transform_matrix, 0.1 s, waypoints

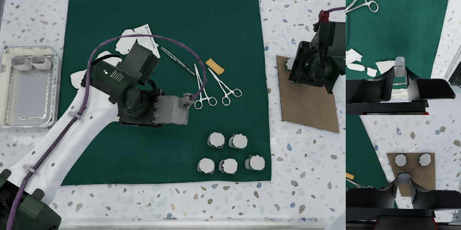R 465 -329 58, 47 -11 -88, -24 -97 0, 34. L 340 105 112, -2 -26 -97, -99 12 -1, 28. Camera 160 8 843, 24 2 -97, 0 -100 -2
right matrix: 0.850 -0.238 0.470 0.465 -0.210 -0.971 -0.112 -0.329 0.484 -0.004 -0.875 0.058; gripper: 0.034
left matrix: -0.118 -0.993 -0.024 0.340 -0.959 0.120 -0.258 0.105 0.259 -0.007 -0.966 0.112; gripper: 0.028

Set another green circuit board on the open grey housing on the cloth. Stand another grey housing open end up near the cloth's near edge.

right matrix: 0.852 -0.236 0.467 0.465 -0.208 -0.972 -0.111 -0.329 0.480 -0.003 -0.877 0.058; gripper: 0.023
left matrix: -0.141 -0.989 -0.040 0.310 -0.957 0.147 -0.250 0.005 0.253 0.003 -0.968 0.092; gripper: 0.015
